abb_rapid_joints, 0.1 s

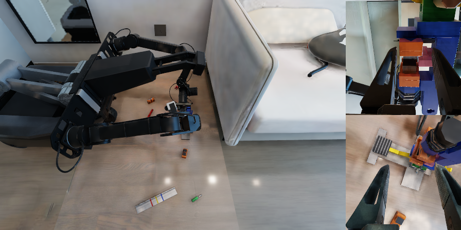R joints 34 77 -50 -13 12 -103, 287 -96 210, -6 70 -71, 92 31 23, 50. L joints -23 115 -78 -32 -52 -102, 322 14 101, 1 -97 -26, 100 1 2, 37. Camera 287 -663 980, -2 61 -79, 100 5 1
T_ROB_R: MoveAbsJ [33.7,77.4,-49.9,-12.6,12.2,-103.1], vmax, fine, tool0;
T_ROB_R: g_MoveTo 49.7;
T_ROB_L: MoveAbsJ [-23.2,114.7,-77.7,-31.6,-52.5,-101.9], vmax, fine, tool0;
T_ROB_L: g_MoveTo 36.8;

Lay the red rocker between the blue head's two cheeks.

T_ROB_R: g_MoveTo 50.2;
T_ROB_L: MoveAbsJ [-20.2,112.3,-74.3,-30.9,-55.3,-101.4], vmax, fine, tool0;
T_ROB_L: g_MoveTo 36.3;
